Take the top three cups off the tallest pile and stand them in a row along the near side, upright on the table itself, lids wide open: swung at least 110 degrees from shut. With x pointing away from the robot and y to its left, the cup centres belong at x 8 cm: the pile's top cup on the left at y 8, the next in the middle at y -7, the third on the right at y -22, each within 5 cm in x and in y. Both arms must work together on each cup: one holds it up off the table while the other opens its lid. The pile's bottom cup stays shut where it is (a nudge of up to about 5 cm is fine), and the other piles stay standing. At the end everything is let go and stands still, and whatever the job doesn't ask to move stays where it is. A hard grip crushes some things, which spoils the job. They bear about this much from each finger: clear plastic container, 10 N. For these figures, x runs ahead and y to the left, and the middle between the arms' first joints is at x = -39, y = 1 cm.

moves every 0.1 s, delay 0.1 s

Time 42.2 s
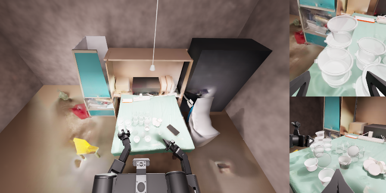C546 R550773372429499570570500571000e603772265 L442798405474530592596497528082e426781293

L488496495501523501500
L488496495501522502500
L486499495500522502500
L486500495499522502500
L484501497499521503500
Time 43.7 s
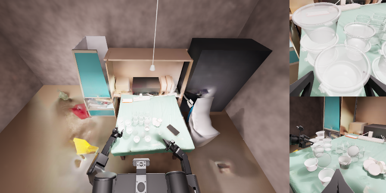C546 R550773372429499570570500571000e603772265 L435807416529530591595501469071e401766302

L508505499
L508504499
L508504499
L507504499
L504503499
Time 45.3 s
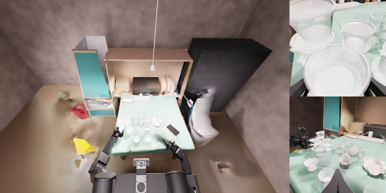C546 R550773372429499570570500571000e603772265 L438810418530530590595500468065e403767305

L500500500500500500495
L500500500500500500495
hold
hold
hold
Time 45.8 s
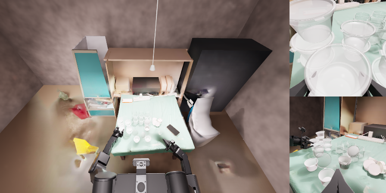C546 R550773372429499570570500571000e603772265 L438810418530530590595500468060e403767304

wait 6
L500495496500500500495
L499489492500500500509
L498485481501503500500
L496486470501506500500
L488491470500510500500
L489492475501513500500
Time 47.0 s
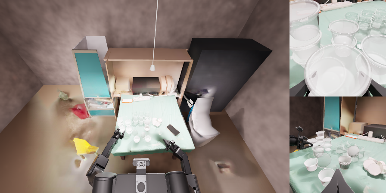C546 R550773372429499570570500571000e603772265 L441808408539532586591500459060e399766299

L492495479501514500500
L495496478500515500500
L494499477500515501500
L491499479500514501500
L488501480500514502500
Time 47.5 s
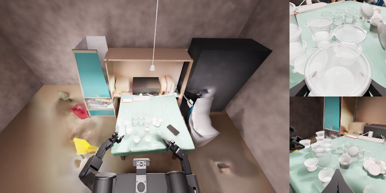C546 R550773372429499570570500571000e603772265 L442806396563530572576498435060e390760296

L488503481500514503500
L488513485499510503500
L489520491499505502500
L490522494499502502500
L493514496
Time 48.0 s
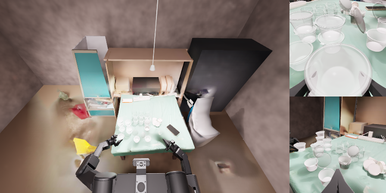C546 R550773372429499570570500571000e603772265 L439813389573532560564501423060e387756299

L496509499
L499508500
L499511500
L500509500
L500505501
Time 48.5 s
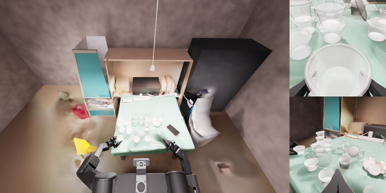C546 R550773372429499570570500571000e603772265 L439817388573532560564501423060e388756300

L499505502
L500506502
L500507501
L500505501
L500502501500500500522
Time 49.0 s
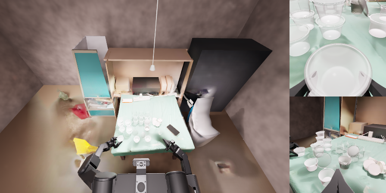C546 R550773372429499570570500571000e603772265 L439820388573532560564500423064e389757301

L500499502500500500522
L500498502500500500514
hold
L500498501
hold
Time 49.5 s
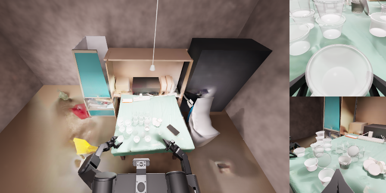C546 R550773372429499570570500571000e603772265 L439820388573532560563501423081e389758300

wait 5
L499499499500497499500
L498499498500493499500
L499497494501488499500
L500499489500485499500
L502497487500483498500
L503494491501482498500
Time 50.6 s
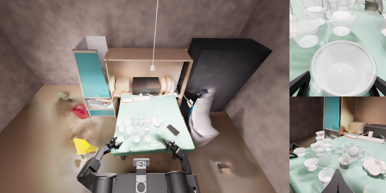C546 R550773372429499570570500571000e603772265 L435821387556535575580502440081e390762291

L509492492501482496500
L514493492501483496500
L513494493501482496500
L510495495501482497500
L510496496501482497500
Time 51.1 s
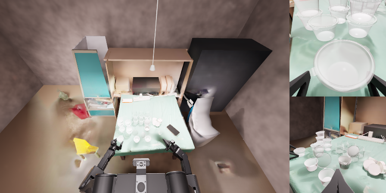C546 R550773372429499570570500571000e603772265 L436820386527533591596500472081e397771278

L509497496501482498500
L509497496501482498500
L508498497501482498500
L507498499501484498495
L505498500501486499495
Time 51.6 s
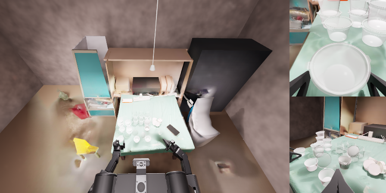C546 R550773372429499570570500571000e603772265 L438819387497531595600499504080e411779274

L502499500500490499495
L501499502500494499495e517507498
L499499501500497500495
L498501499
L498502498
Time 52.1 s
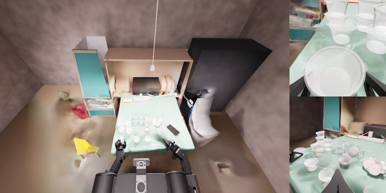C546 R550773372429499570570500571000e603772265 L439818387488531594599498514071e419783274

L498502498
L498502498
L498501498
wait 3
L498504501
L496507503
L495507502500500500495
L496505501499499500495
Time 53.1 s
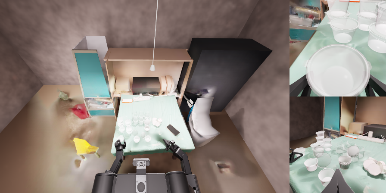C546 R550773372429499570570500571000e603772265 L438820387487531594599498514069e419783274

L498501502500499500495
L499500502500500500495
L500501502500500500495
L499500502500500500495
hold
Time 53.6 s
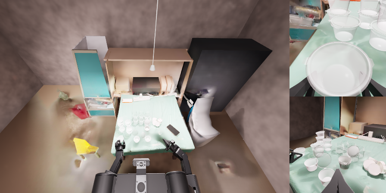C546 R550773372429499570570500571000e603772265 L438820387487531594599499514059e419783274

L500499502
hold
hold
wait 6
L500491500500500500495
L500483500500501500495
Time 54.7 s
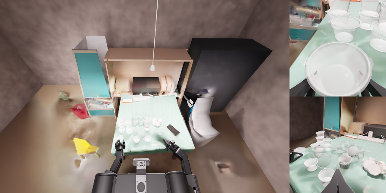C546 R550773372429499570570500571000e603772265 L438820388487533594599498514058e417782274

L502464501502505500495
L500450500503508500509
L499437500504510501500
L504434497503511500500
L523437498504514500500
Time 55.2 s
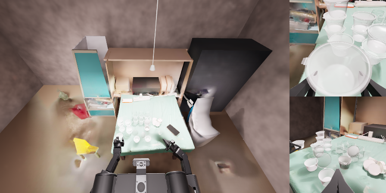C546 R550773372429499570570500571000e603772265 L439798388500534594600498501058e410779275

L539442499504517500500
L559464499503518500500
L569476501504518499500e516506518
L573492499502517500500e524510518
L575497499501516498500
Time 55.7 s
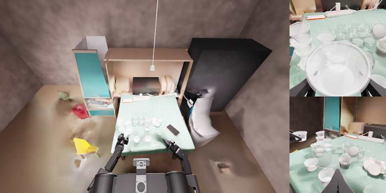C546 R550773372429499570570500571000e603772265 L463786389524531592597498475058e409778281

L575499500501517499500
L570501501501515501500
L571502500501515501500
L574501499500516500500
R496507505 L572502500500516501500
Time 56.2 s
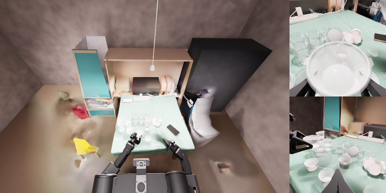C546 R550774372429499570570500571000e602772267 L502786390552530580584497446059e424780296

R492513509 L571501501501516501500
R486517516 L568502500500515501500e538498527
R479512521 L564503499500514501500e538497524
R479505520 L548503500500510500500
R483502516 L535504500500507501500
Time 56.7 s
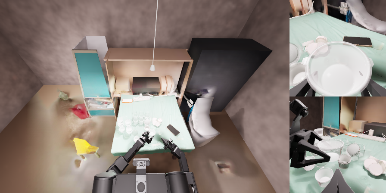C546 R545778379429499570570499571000e600774271 L530786391569530566570498429059e437779307

R490502509 L516504500500503501500
R492503504 L508503498
R495503502 L504500498
R495503502 L503500498
R495503502 L503500498
R495502502 L503500498
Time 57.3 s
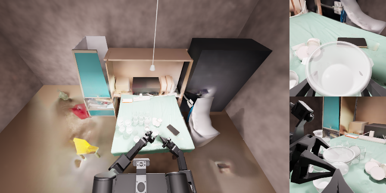C546 R543778380429499570570500571000e598775274 L533787391570530565569498428059e440778310

R496501501 L503500498
R498500501 L503500498
L502500499
hold
hold
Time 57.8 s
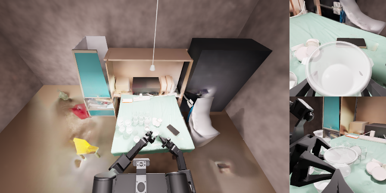C546 R542778380429499570570500571000e597776275 L533786391570530565569498427059e440778310

hold
R498503506500500498500
R495506512501500497500
R493503512
R493501509
R496500503
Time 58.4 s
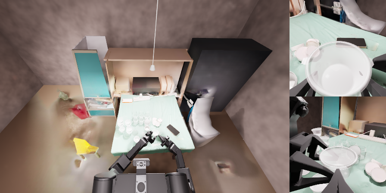C546 R540780384429501570570498571000e596776278 L533786391570530565569498427059e440778310

R499498501
R500494500
R500489500
R500485501
R499479501 Le496497505
